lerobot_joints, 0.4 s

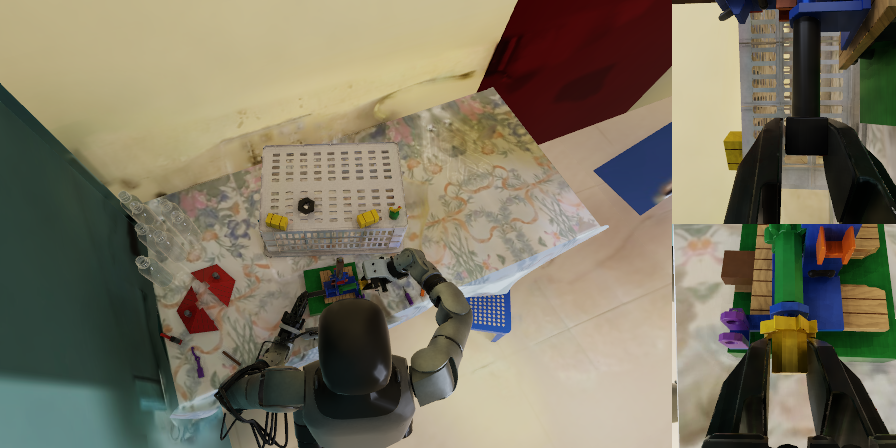R joints -63 -39 61 39 26 -10 66, 278 -59 76, -14 69 -71, 99 14 -6, 17. L joints -14 46 -61 11 45 17 54, 255 112 83, 90 -44 7, 9 2 -100, 20. Camera -43 47 1163, 43 -3 -90, -6 -100 0
{"right_j1.pos": -62.5, "right_j2.pos": -39.2, "right_j3.pos": 61.3, "right_j4.pos": 38.9, "right_j5.pos": 26.1, "right_j6.pos": -9.8, "right_j7.pos": 66.4, "right_grip.pos": 20, "left_j1.pos": -14.5, "left_j2.pos": 46.2, "left_j3.pos": -60.9, "left_j4.pos": 11.3, "left_j5.pos": 45.4, "left_j6.pos": 17.1, "left_j7.pos": 54.5, "left_grip.pos": 24}

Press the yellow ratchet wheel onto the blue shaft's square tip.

{"right_j1.pos": -63.0, "right_j2.pos": -38.6, "right_j3.pos": 61.8, "right_j4.pos": 37.2, "right_j5.pos": 25.5, "right_j6.pos": -8.8, "right_j7.pos": 65.6, "right_grip.pos": 0, "left_j1.pos": -14.7, "left_j2.pos": 45.7, "left_j3.pos": -61.2, "left_j4.pos": 11.1, "left_j5.pos": 45.5, "left_j6.pos": 16.3, "left_j7.pos": 55.0, "left_grip.pos": 0}
